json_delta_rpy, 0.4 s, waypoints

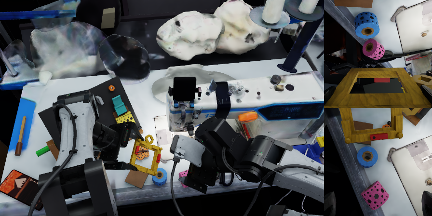R 182 5 160, 35 48 -81, 90 -40 15, 89. L 232 139 155, -9 -64 -76, 93 -32 15, 82. Camera -95 109 820, 58 -7 -81, -13 -99 0

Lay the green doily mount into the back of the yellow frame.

{"right": {"position": {"x": 35.9, "y": 115.9, "z": -54.0}, "rotation": {"roll": -22.7, "pitch": 16.8, "yaw": -10.9}, "grip": 0.90}, "left": {"position": {"x": 26.8, "y": 168.5, "z": 0.6}, "rotation": {"roll": 22.7, "pitch": -7.6, "yaw": 13.0}, "grip": 0.69}}
